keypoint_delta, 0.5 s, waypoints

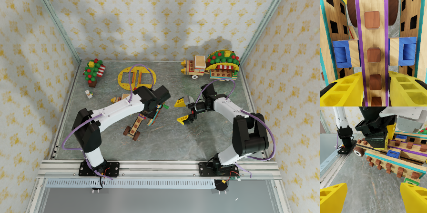R 96 785 410, -96 25 -12, -12 2 99, 74. L -72 798 430, -17 92 37, 87 31 -39, 31. Camera 954, 1 87 49, 100 -1 0

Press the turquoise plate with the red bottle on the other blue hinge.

R500500500499500504501500495 L514500491516497490565529454
